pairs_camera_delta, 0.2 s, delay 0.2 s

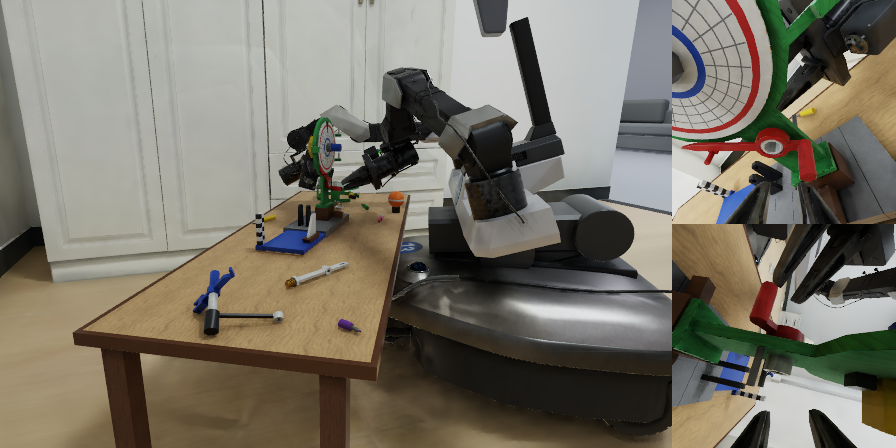R -70 -131 1172, 6 33 -94, 24 -92 -31, 28. L 29 -107 1146, -90 43 2, 24 46 86, 20. Camera 600, 0 -97 -25

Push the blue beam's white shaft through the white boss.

R: position x=+0 y=+0 z=+0 grip=+1 | L: position x=-5 y=+8 z=-28 rotation rx=-3.0 ry=+0.5 rz=-3.8 grip=+1
